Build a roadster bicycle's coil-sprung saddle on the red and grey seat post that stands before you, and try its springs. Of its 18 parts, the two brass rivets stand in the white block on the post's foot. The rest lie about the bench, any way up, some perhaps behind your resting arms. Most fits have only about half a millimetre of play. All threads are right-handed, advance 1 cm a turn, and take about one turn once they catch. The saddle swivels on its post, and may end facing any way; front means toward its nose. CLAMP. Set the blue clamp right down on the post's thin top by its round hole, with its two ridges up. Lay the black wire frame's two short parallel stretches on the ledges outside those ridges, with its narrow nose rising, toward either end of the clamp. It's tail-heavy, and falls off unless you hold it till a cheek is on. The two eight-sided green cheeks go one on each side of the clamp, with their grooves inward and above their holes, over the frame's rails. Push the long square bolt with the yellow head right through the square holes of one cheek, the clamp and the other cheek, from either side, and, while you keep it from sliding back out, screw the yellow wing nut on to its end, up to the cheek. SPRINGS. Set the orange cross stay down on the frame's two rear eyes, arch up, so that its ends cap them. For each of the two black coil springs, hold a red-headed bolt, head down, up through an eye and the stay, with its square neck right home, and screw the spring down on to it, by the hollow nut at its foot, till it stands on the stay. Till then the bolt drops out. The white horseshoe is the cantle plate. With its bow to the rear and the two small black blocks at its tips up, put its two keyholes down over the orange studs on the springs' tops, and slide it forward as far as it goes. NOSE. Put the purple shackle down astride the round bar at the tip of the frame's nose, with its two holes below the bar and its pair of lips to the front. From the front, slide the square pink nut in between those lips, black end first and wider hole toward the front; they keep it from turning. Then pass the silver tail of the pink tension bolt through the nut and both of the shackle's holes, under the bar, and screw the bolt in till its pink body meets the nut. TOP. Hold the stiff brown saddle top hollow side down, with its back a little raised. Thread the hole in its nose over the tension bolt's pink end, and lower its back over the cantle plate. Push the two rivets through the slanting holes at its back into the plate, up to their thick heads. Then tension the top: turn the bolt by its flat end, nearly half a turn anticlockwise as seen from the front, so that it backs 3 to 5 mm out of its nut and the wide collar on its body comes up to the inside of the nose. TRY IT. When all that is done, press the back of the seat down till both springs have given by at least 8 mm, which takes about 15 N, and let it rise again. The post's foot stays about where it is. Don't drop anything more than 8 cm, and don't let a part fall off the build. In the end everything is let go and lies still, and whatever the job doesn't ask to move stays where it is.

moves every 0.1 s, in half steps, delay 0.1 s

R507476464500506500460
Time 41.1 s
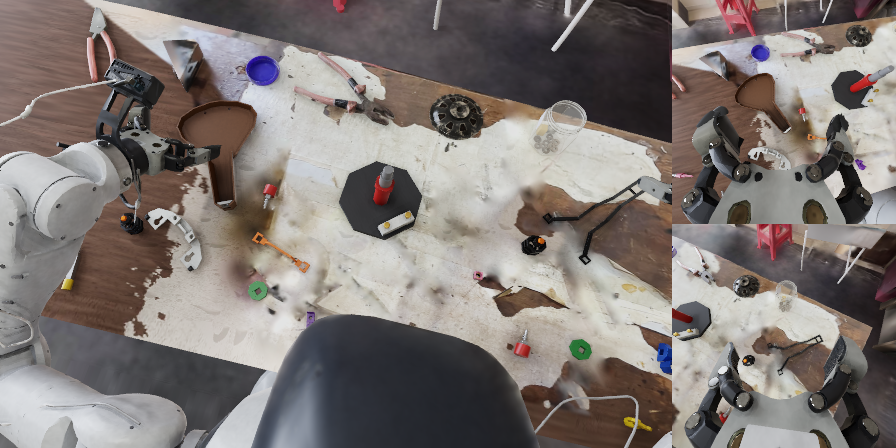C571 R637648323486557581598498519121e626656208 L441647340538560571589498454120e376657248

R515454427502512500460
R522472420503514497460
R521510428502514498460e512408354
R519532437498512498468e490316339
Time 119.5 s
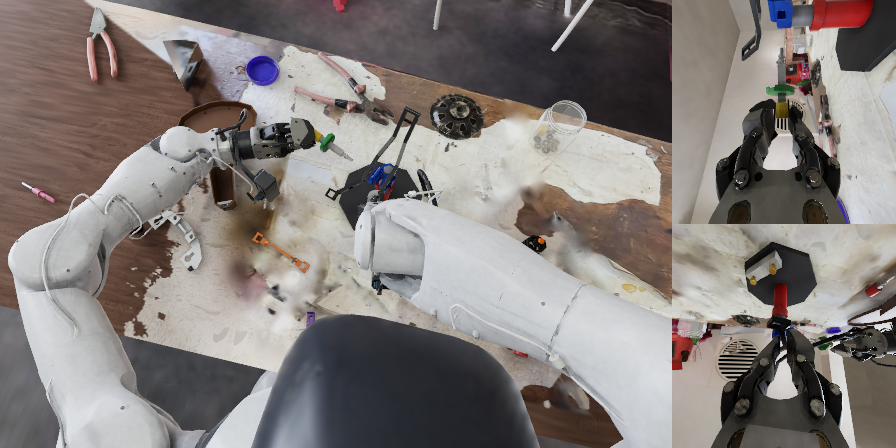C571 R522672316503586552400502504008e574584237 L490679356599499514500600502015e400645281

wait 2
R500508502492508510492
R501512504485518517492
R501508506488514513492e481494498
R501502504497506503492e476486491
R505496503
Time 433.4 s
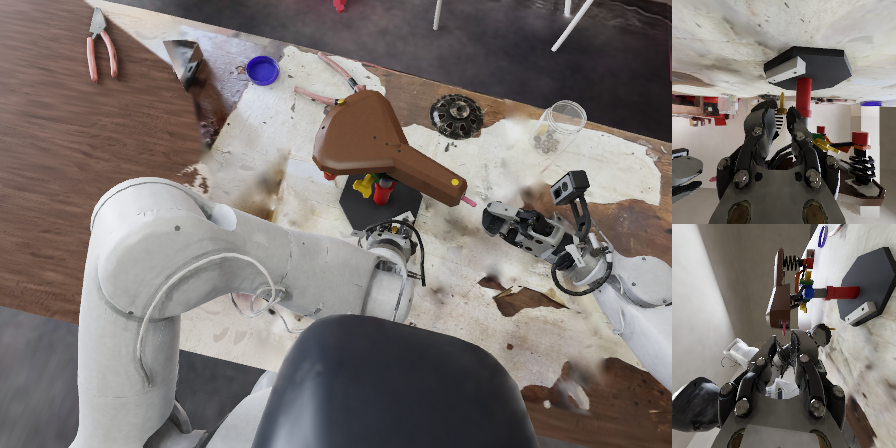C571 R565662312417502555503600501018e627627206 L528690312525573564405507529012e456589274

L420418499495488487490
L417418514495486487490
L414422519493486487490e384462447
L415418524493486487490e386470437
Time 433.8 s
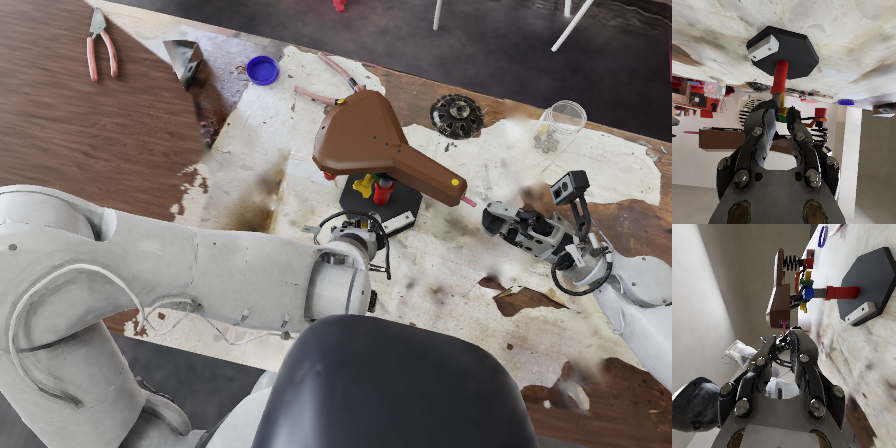C571 R565662312417502555503600501018e627627206 L509674310526575561403518518012e432578265

L414416529495484487490
L421418540495482487490
L427420550493482485490
L439422570492480481490e445500455
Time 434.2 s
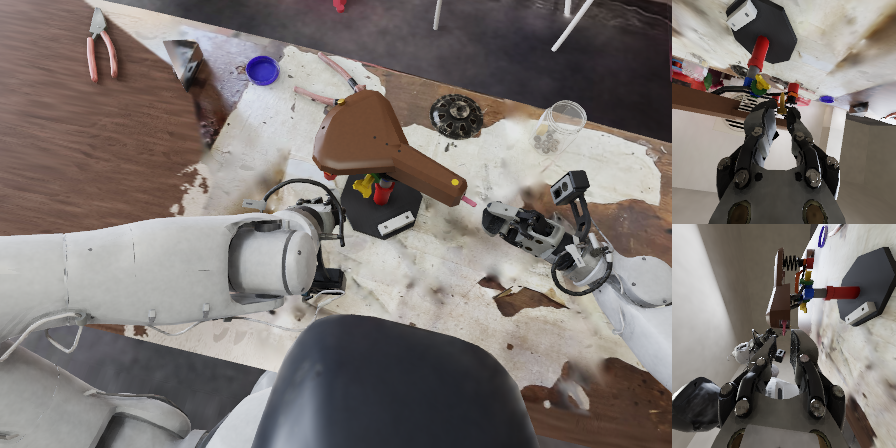C571 R565662312417502555503600501018e627627206 L495662315526577558404526508012e414576256

L449424585492478481490e476494464
L461434584495480487490
L472448578495482487490
L478456570494484489490
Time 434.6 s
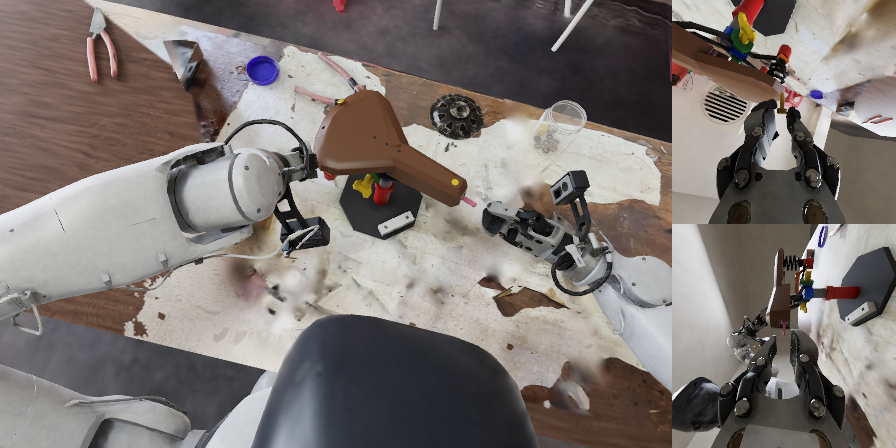C571 R565662312417502555503600501018e627627206 L486649329527578556407536494012e408577251

L483472547496490493490e519486494
L500488549499492494490e536484507
L506496558497490495490
L509500561496490493490
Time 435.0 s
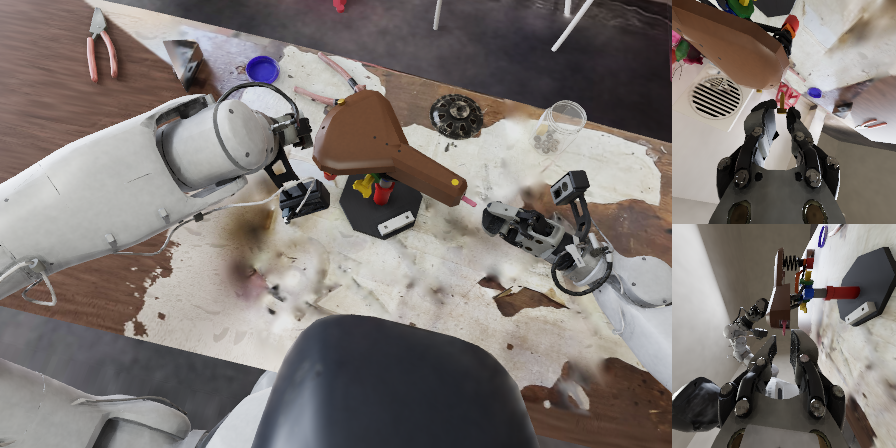C571 R565662312417502555503600501018e627627206 L485646339528579554410541486012e411576253

L509500549497492495490
L513506532499496496490
L514512519e527496511
L513514514500498498490e526496507
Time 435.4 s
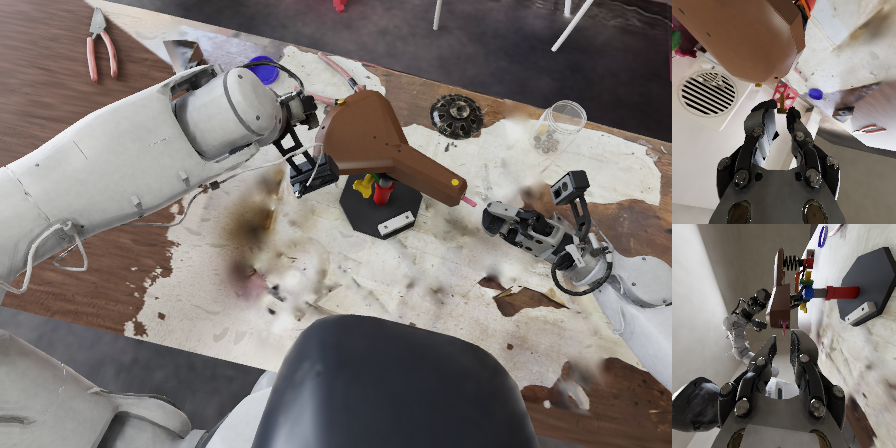C571 R565662312417502555503600501018e627627206 L488648347529580553413544481012e417577259

L507508513
L505504513
L506504511
L508502509
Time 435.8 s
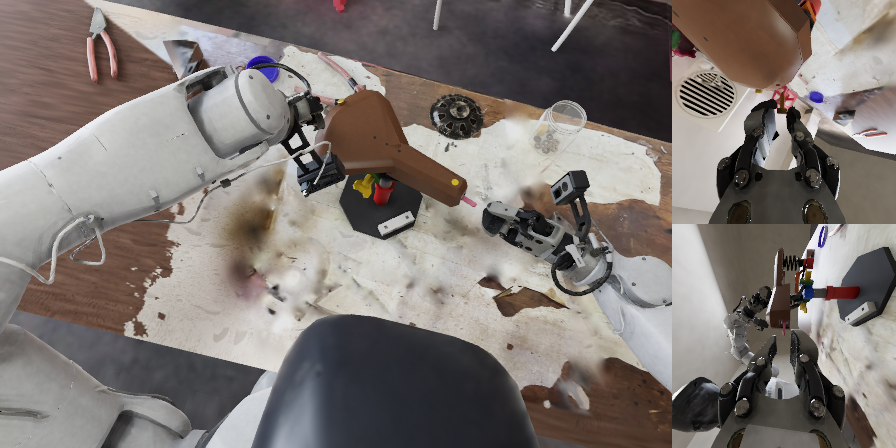C571 R565662312417502555503600501018e627627206 L489650349528580553413544480012e420577260

L508502509502498500490
L508502509
L506500507
L503496505
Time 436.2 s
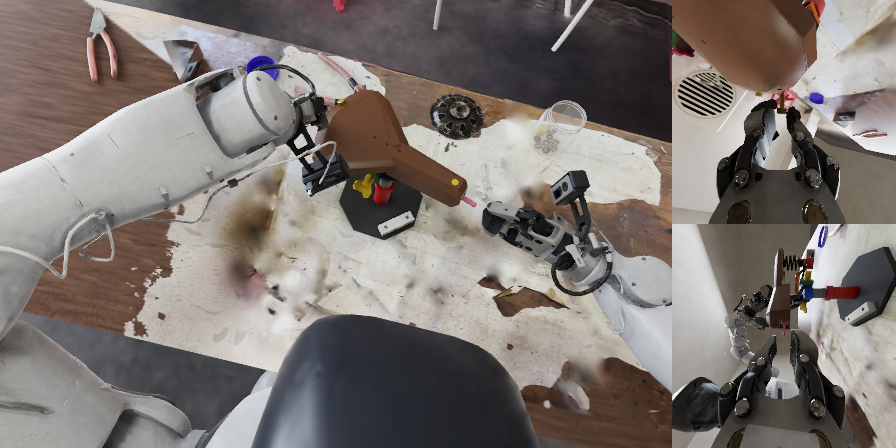C571 R565662312417502555503600501018e627627206 L490652350528580553413544479012e421577262

L501494506
L501492504
L501492504
L501494504
L500496502
hold
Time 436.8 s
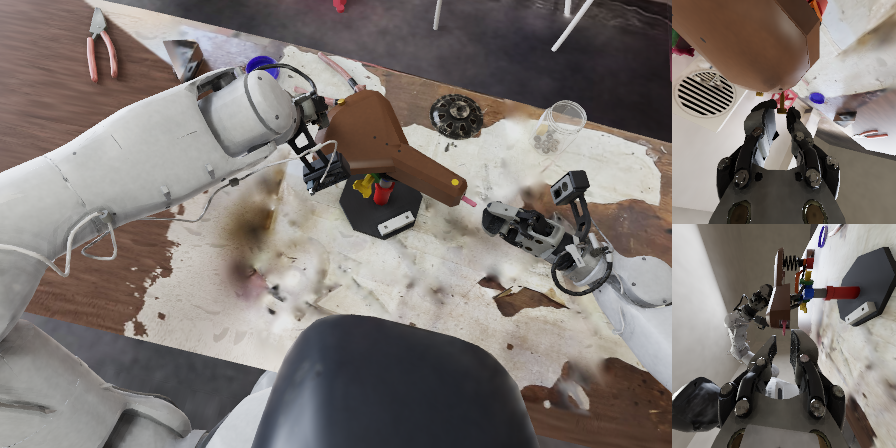C571 R565662312417502555503600501018e627627206 L490652350528580554413544479012e422577262

hold
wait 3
L502504500498500498490
L506508501497500497490
L504508501
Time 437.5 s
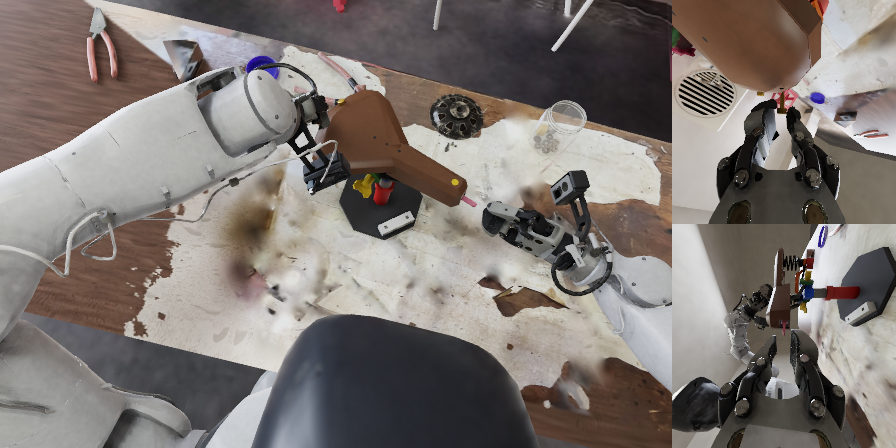C571 R565662312417502555503600501018e627627206 L491652350528580554413545479012e422577262

L504510499
L504512499
L503512497
L503512497
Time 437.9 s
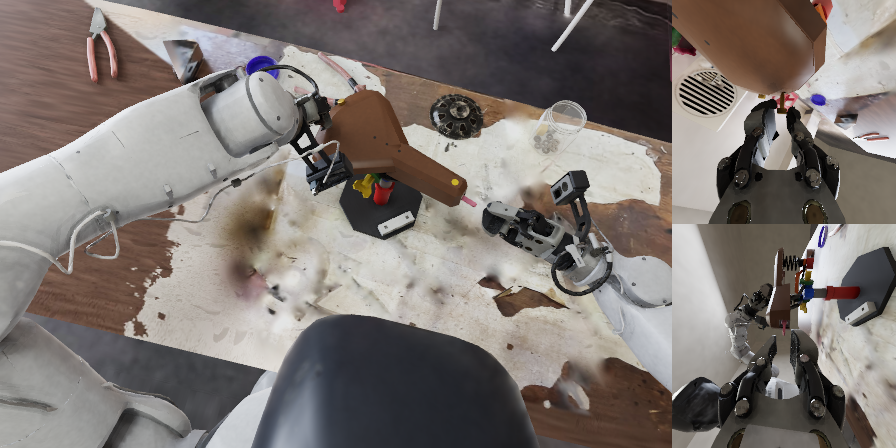C571 R565662312417502555503600501018e627627206 L492653350529579554414546479012e422578263

L505512497
L505512497
L507514496
L507514496
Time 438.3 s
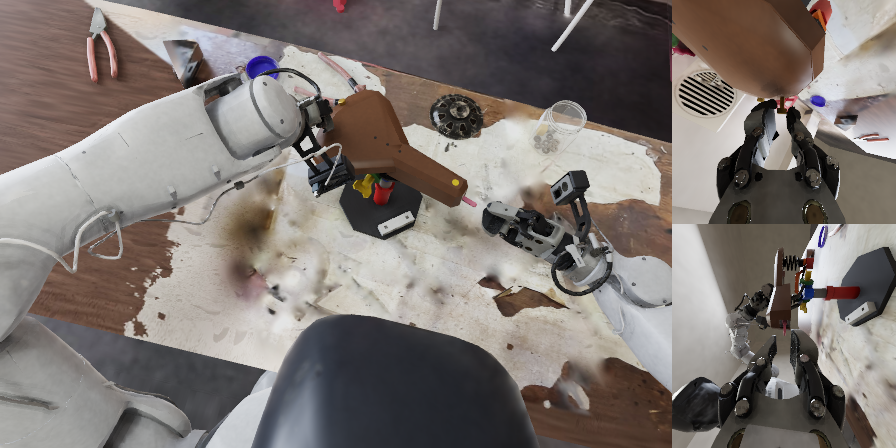C571 R565662312417502555503600501018e627627206 L493654350529579554414546479012e422578263

L505512495
L505512497
L505514497
L505512495
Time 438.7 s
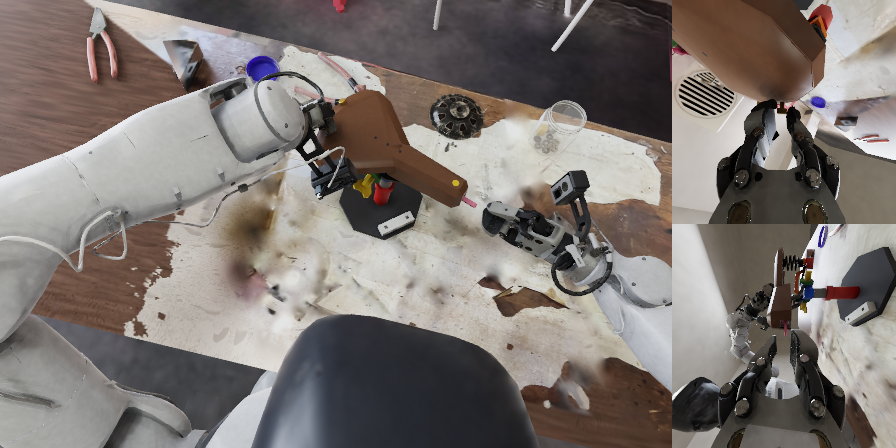C571 R565662312417502555503600501018e627627206 L494656350529579554414546479012e423578264

L503508497
L502506498
L500506498
L500504500
L500504498
L500504498
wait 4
L500502500500500500514
L500502500500500500508
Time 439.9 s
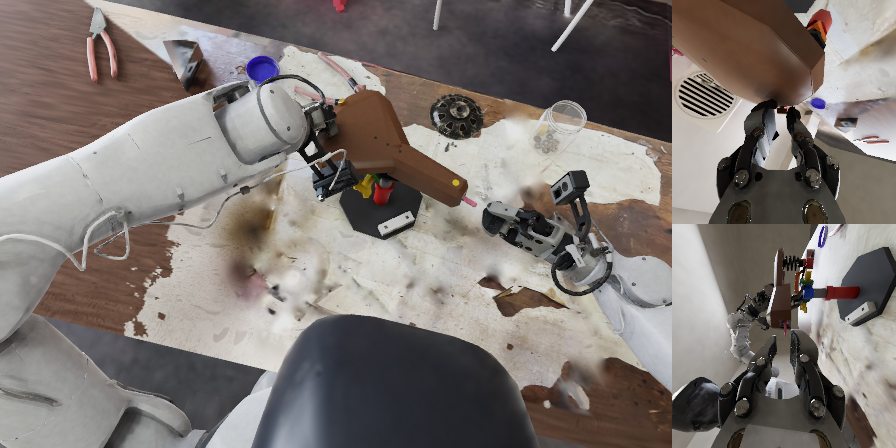C571 R565662312417502555503600501018e627627206 L494657349529579553414546479012e423578264

L500502500500500500505
hold
hold
hold
L498494500487506497500
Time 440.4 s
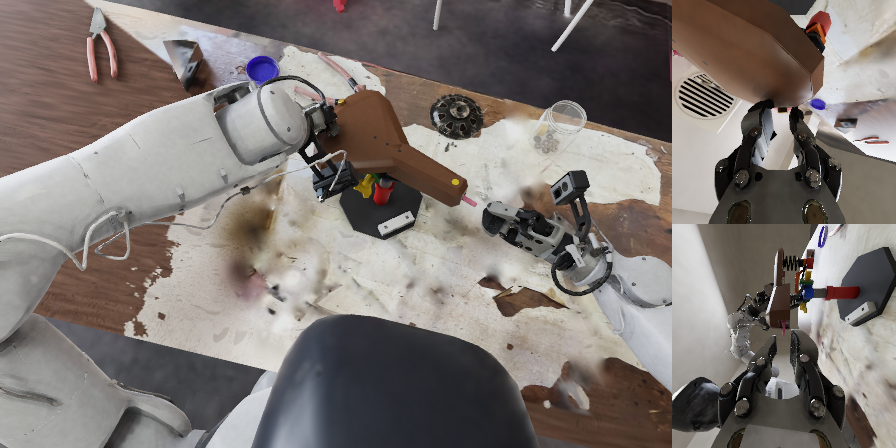C571 R565662312417502555503600501018e627627206 L494657349529580553414546479019e423579265

L496492499476512493500
L491488506472512492500
L490486508472514492500
L490486510474514491500
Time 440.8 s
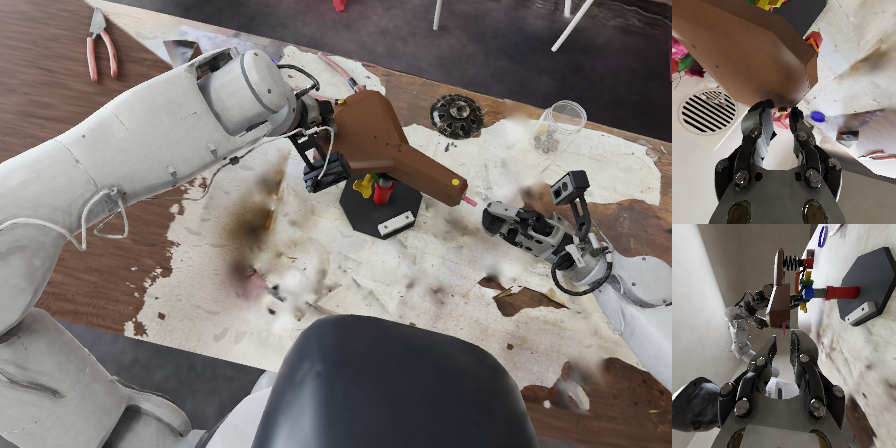C571 R565662312417502555503600501018e627627206 L494656348537586535413546479019e423581267

L492488510474512493500
L494492510485506497481
L496494511498500498481
L497498505500500500492
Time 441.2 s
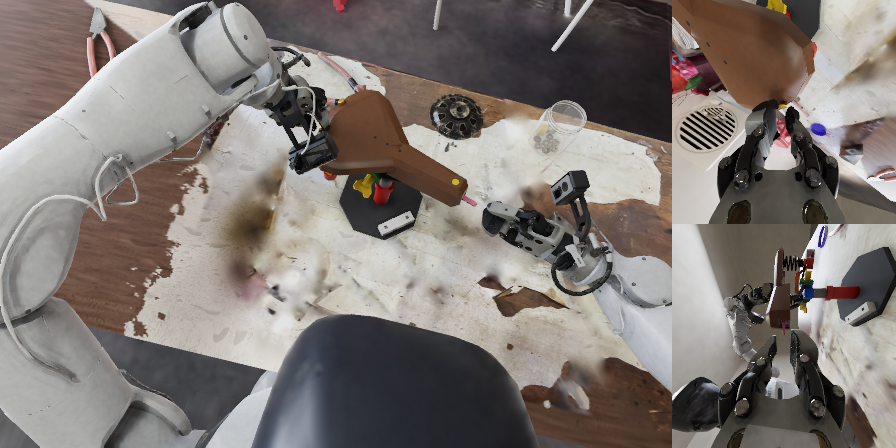C571 R565662312417502555503600501018e627627206 L493654348543589519414546479004e425584271

L498498502
L499498504
L499498504
hold
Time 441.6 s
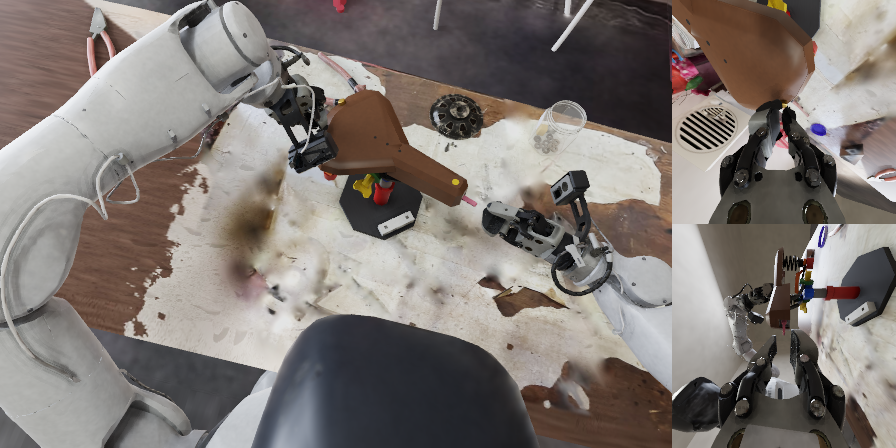C571 R565662312417502555503600501018e627627206 L493654349543589519414546479000e425584271

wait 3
L502504500
L505508497
L505508497
L507508494
L507510496
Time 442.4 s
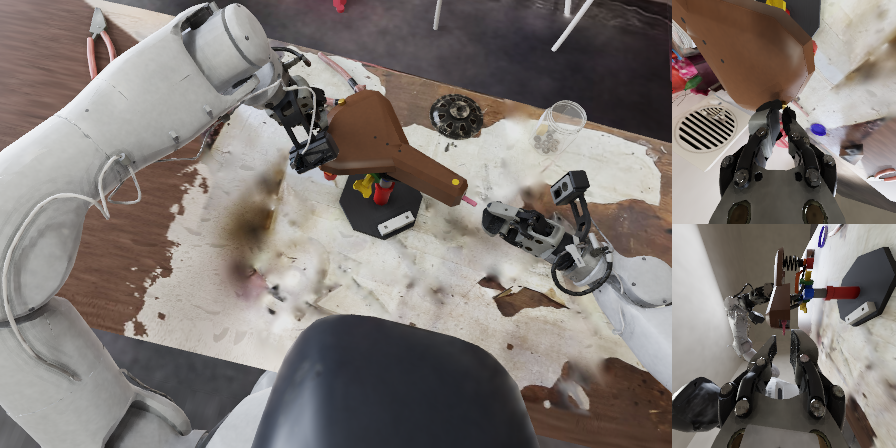C571 R565662312417502555503600501018e627627206 L493655349542589519414546479000e425584272

L507508496
L507508494
L509510494
L509510492
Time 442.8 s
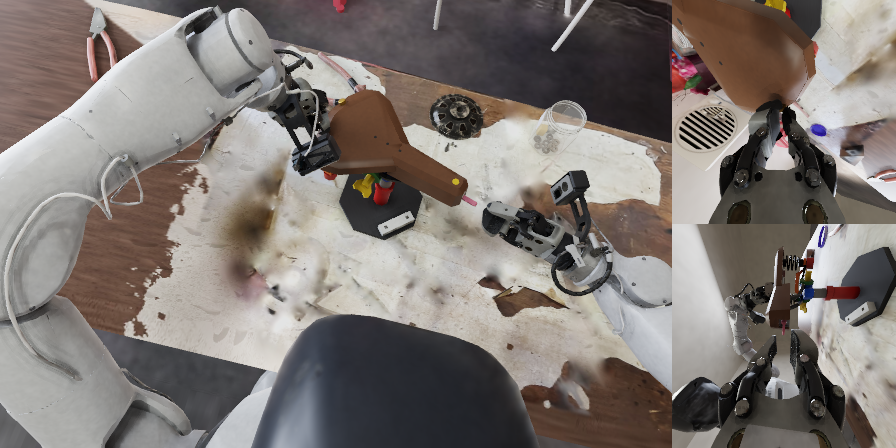C571 R565662312417502555503600501018e627627206 L494656349542589520414546479000e426585272

L500500500500500500500
hold
hold
hold
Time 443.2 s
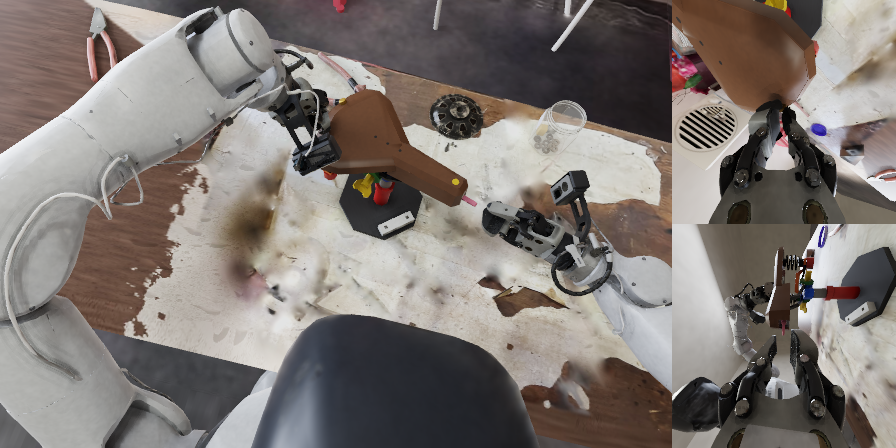C571 R565662312417502555503600501018e627627206 L494656349542588520414546479000e426585272

L487478505
L473456510
L480460512
L491482508
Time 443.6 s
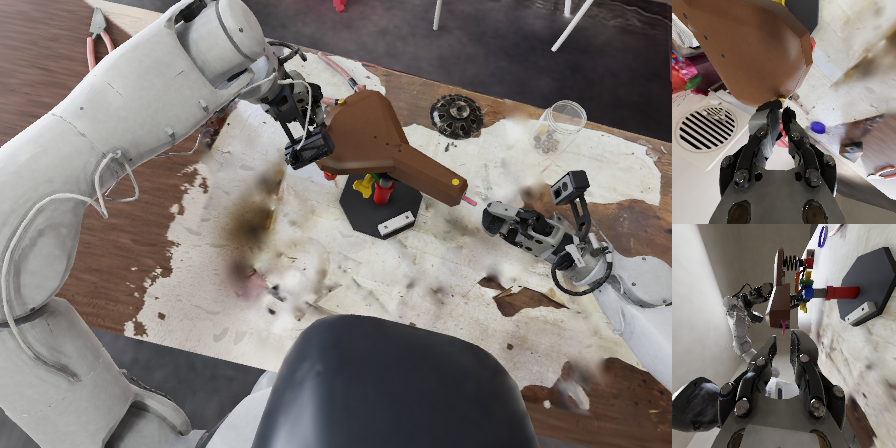C571 R565662312417502555503600501018e627627206 L491652350542589519414546479000e425584271

L498496500
L498496500
L498496500
L498496500
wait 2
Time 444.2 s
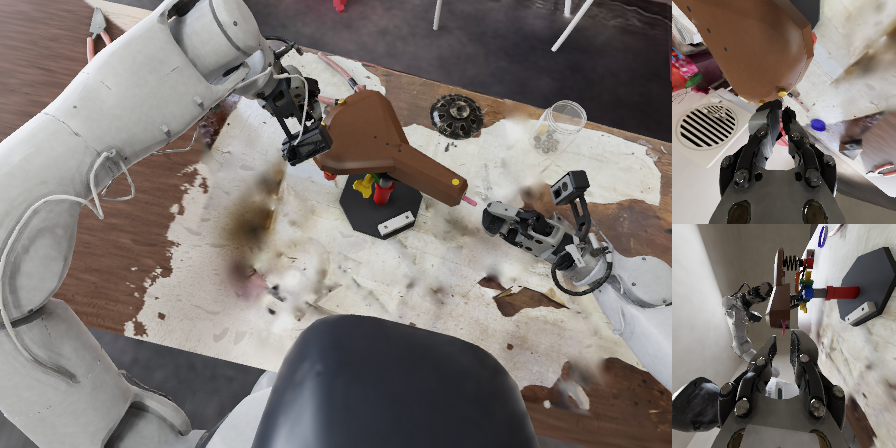C571 R565662312417502555503600501018e627627206 L491651350542588520414546479000e425584271

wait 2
R488500503500502498500
R478500505501502496500
R476498501501502496500
R480498502501502496500
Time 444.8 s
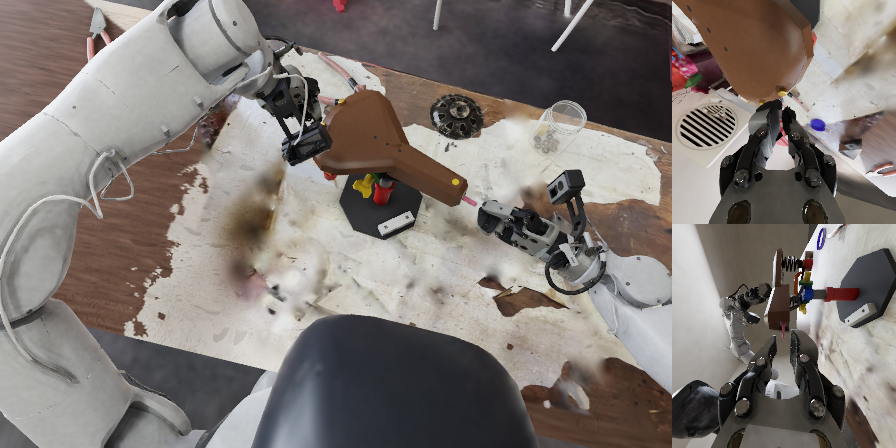C571 R563662313418503557505600501018e627627206 L490651350542588520414546479000e425584271

R488500501
R490500502
R489500506
R485500507
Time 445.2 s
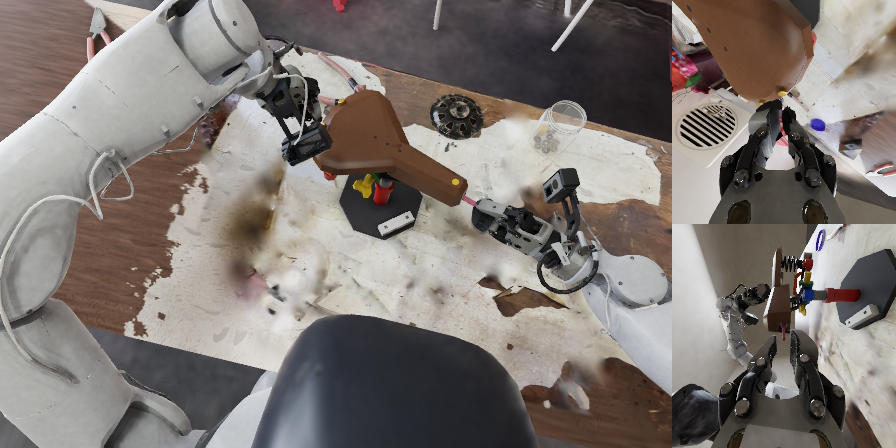C571 R560662313418504557506600501018e627626207 L490651350542588520414546479000e425584271

R485500507
R491500504500500500481
R496500501500500500481
R500500500500500500493
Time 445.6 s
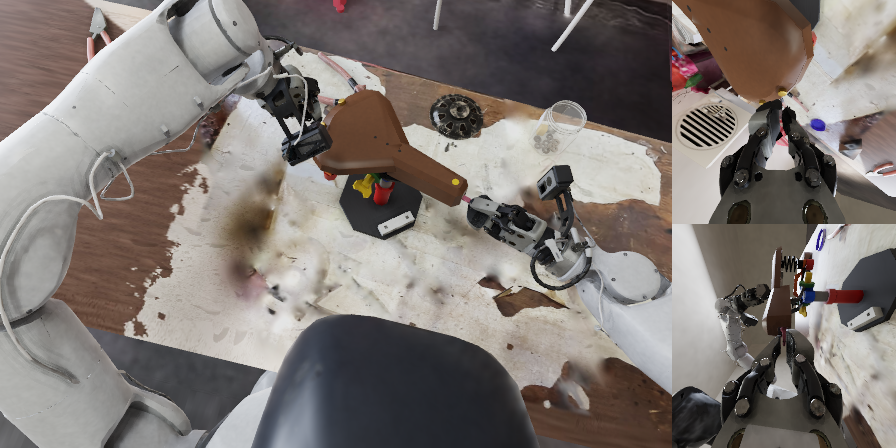C571 R558662315418504557506600501005e626625209 L490651350542588520414546479000e425584271

hold
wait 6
R500500500536498476497
R500500500571496450497
R500500500582496442497
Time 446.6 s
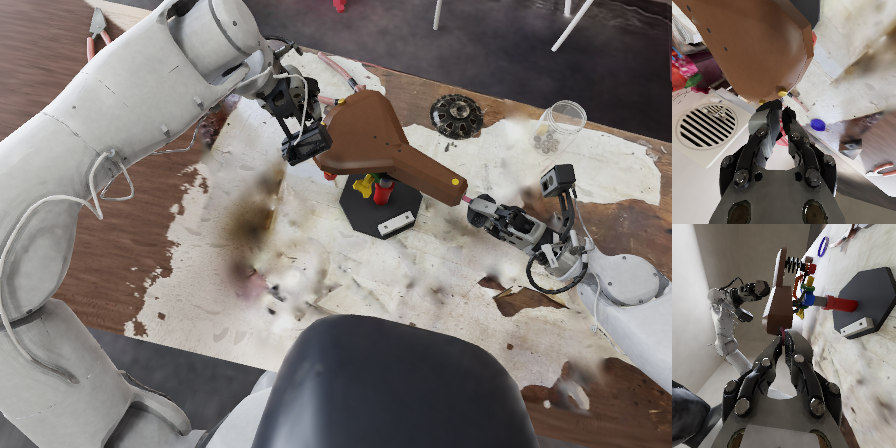C571 R558662315418504557519596520003e626625209 L490651350542588520414546479000e425584271

R500500500582496444497e506520489
R500500498582496444497e511534483
R502500498585496441497
R499500496591494437497
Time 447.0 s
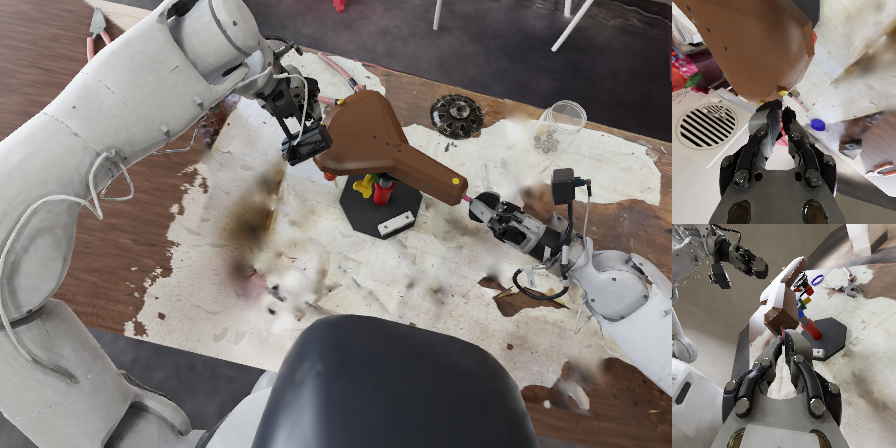C571 R559661315419505558550555566003e627628207 L490651350542588520414546479000e425584271

R499500496596494434497
R499500496600494431497e505534485
R497500495601494429497e505530487
R497500495601494429497
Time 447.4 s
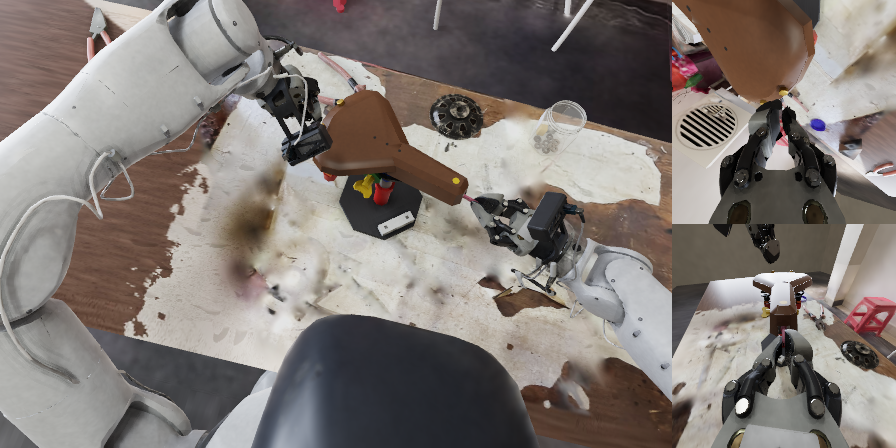C571 R559661315419505559558487581003e628632205 L490651350542588520414546479000e425584271

R497500495599492430497
R497502495590492436497
R497502495582494442497
R497504497544498468497e501514494
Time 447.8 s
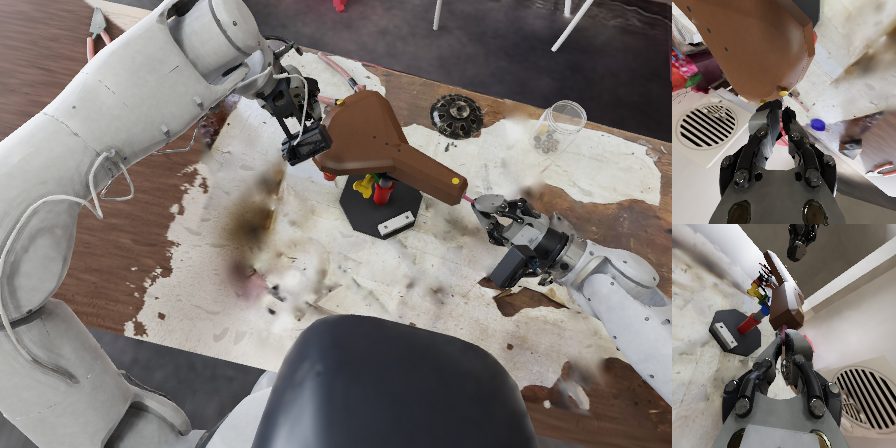C571 R559661314419504558529416546003e628634204 L490651350542588520414546479000e425584271

R497504497509498492497e501512496
R497504497
R498502498
R498504498500500500514
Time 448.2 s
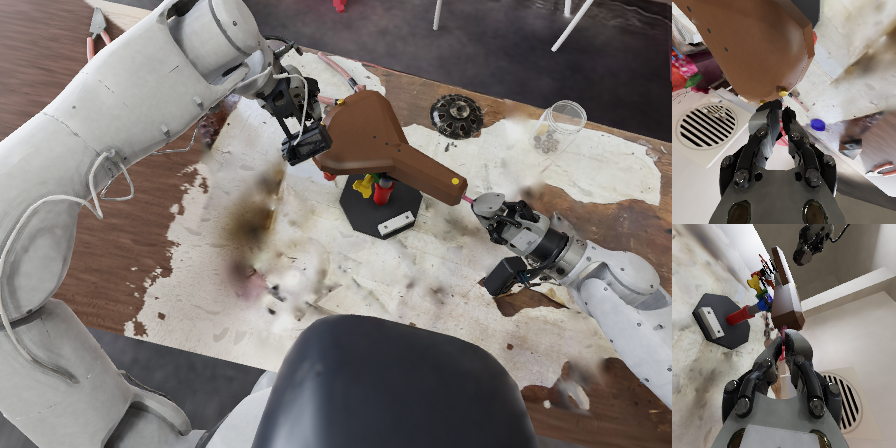C571 R559661314419504558521409535003e629636204 L490651350542588520414546479000e425584271

R498504498500500500514
R500502498500500500511
hold
hold
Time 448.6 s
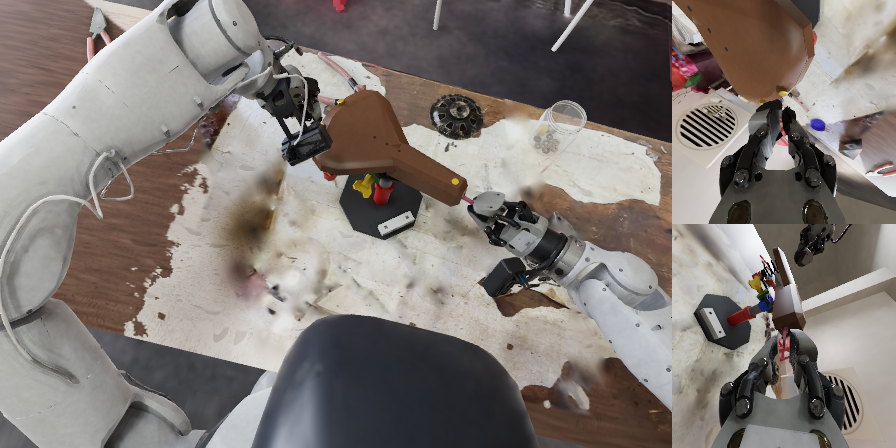C571 R558662313419504558521409535016e629636203 L490651350542588520414546479000e425584271

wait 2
R512498491
R523498485
R525498482
R514498491
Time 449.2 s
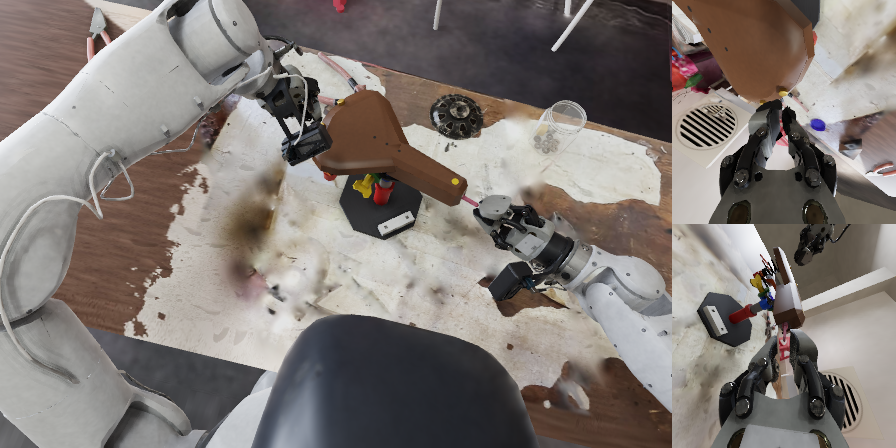C571 R561662311419504558521409535017e629636201 L490651350542588520414546479000e425584271

R512498491
R512498491
R514498491
R512498491
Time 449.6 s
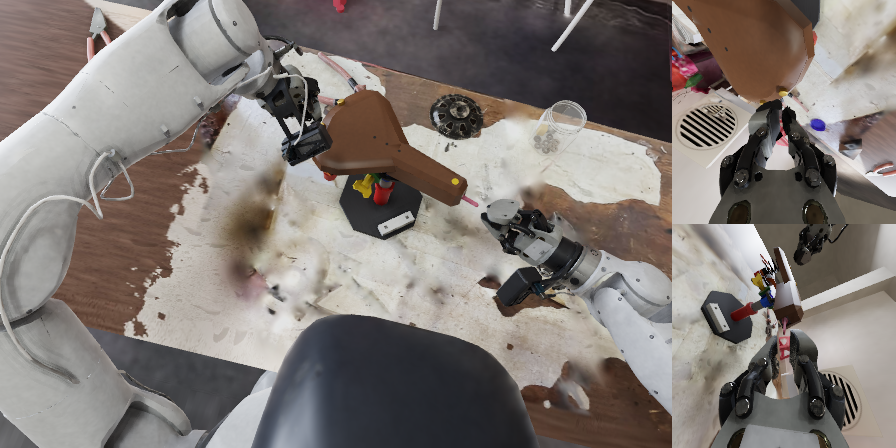C571 R564661309419504558521409535016e629637198 L490651350542588520414546479000e425584271

R513500493
R512500491
R511500494
R506498499
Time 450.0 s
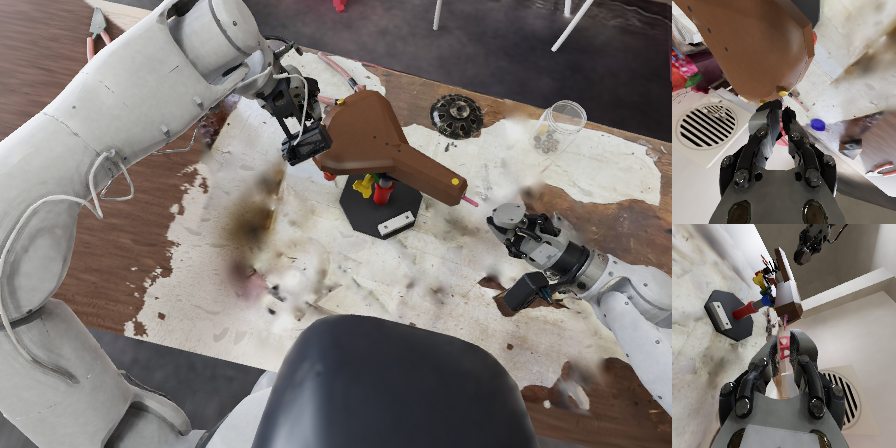C571 R566661308419504558521409535017e629638196 L490651350542588520414546479000e425584271

hold
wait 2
L513502501506508511500
L523504503513518522500
L533504503514522526500
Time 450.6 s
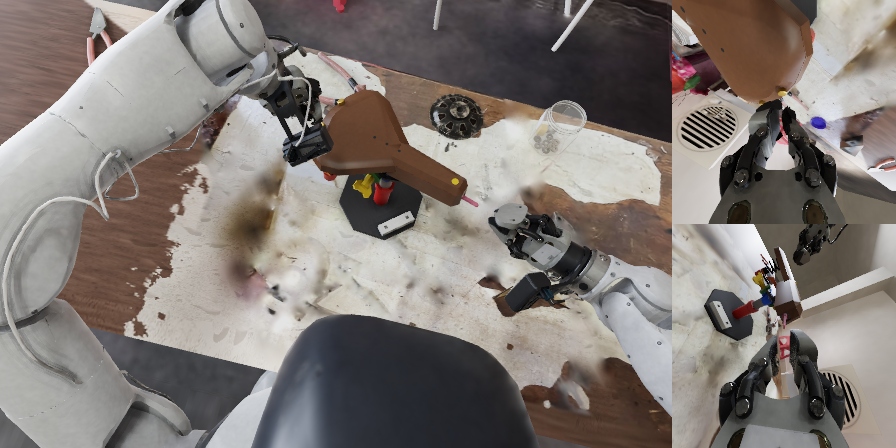C571 R566661308419504558521409535017e629638195 L491651351538590521411542483000e428583271

L531504503514522526500
L531506503514522526500
L531506503514520526500
L521506502507512515500
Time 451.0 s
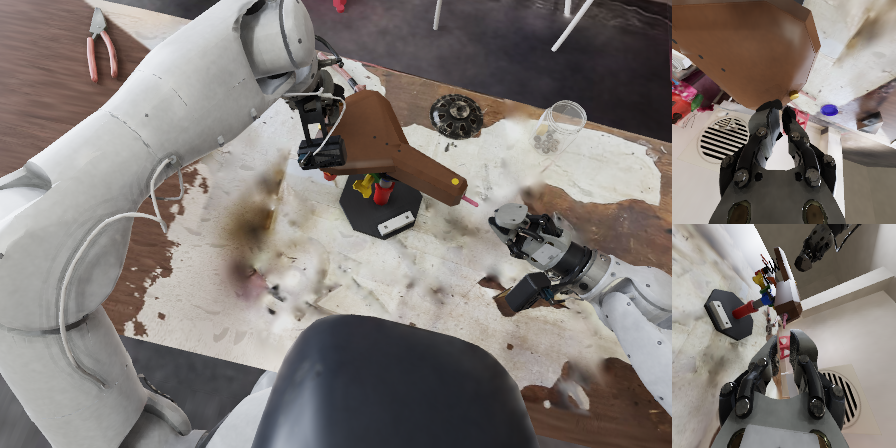C571 R566661308419504558521409535016e629638195 L497651352524594526403525501000e439582271

L518506500507512513500
L515504503508512517500
L520504500508514517500
L513504503504508509500
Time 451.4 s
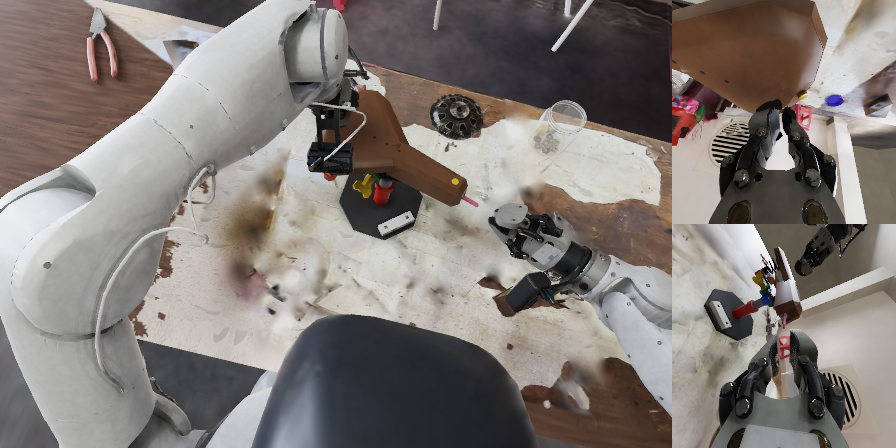C571 R566661308419504558521409535017e629638196 L501652352516594530402513511000e446581270

L511504502504506507500
L511504502504508509500
L515504501504508511500
L513504501506508511500
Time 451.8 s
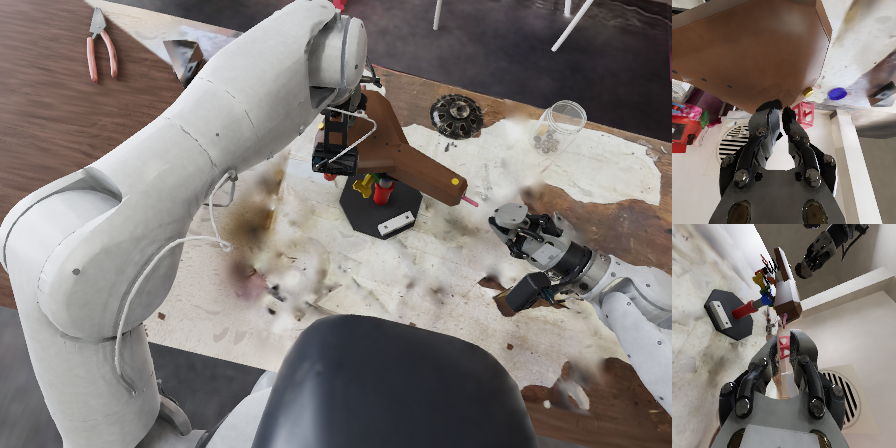C571 R566661308419504558521409535017e629638196 L503652352511594532402506517000e450582269

L513506501506510511500
L506504501503506505500
L504500499
hold
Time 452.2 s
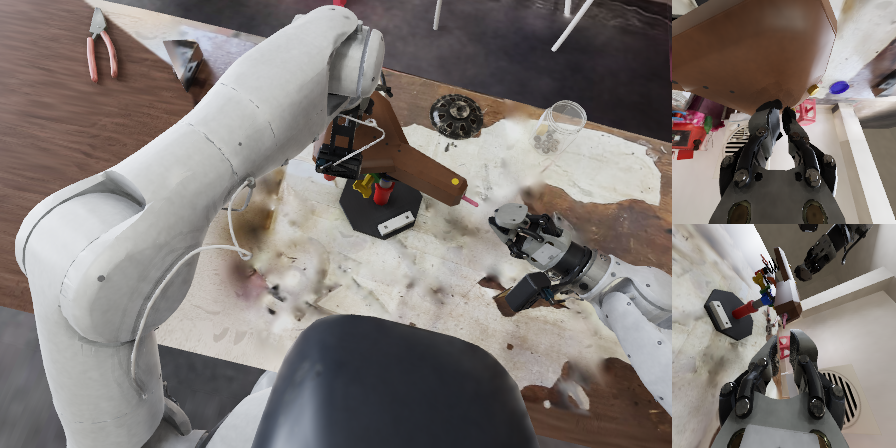C571 R566661308419504558521409535017e629638196 L505653353508594535402500521000e453582269

hold
L500510498
L499520496
L499524496
L502522498
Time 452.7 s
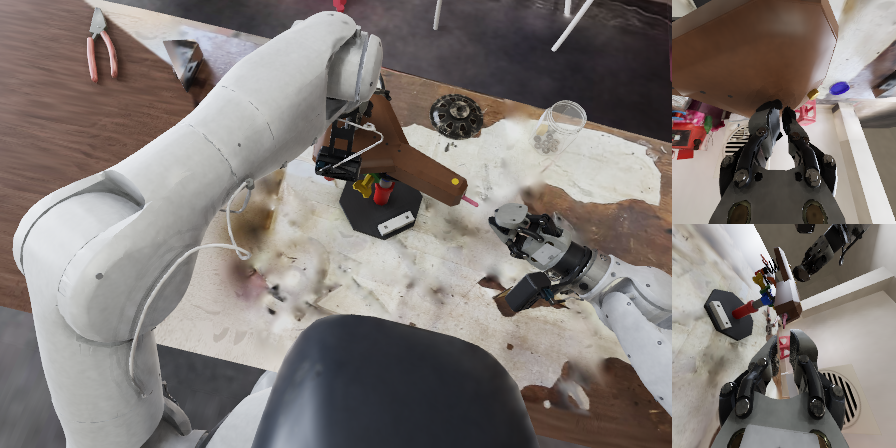C571 R566661308419504558521409535017e629638196 L504655353508593535402500521000e453582269

L502522498
L502522498
L501526494
L501528494
